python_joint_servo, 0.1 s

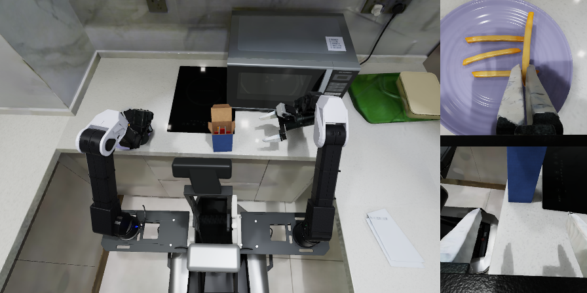R joints -1 137 -94 60 69 -102, 369 -173 128, -6 94 -35, 100 6 0, 97. L joints -9 123 -42 -30 28 -32, 413 363 48, 65 42 -64, 54 -84 0, 7. Camera -147 -36 888, 49 3 -87, 4 -100 -2
right.servo_j([-0.019, 2.386, -1.642, 1.045, 1.209, -1.787])
right.gripper.move(0.097)
left.servo_j([-0.160, 2.153, -0.738, -0.525, 0.492, -0.563])
left.gripper.move(0.007)

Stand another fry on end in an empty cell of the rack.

right.gripper.move(0.098)
left.servo_j([-0.170, 2.010, -0.797, -0.347, 0.479, -0.420])
left.gripper.move(0.001)
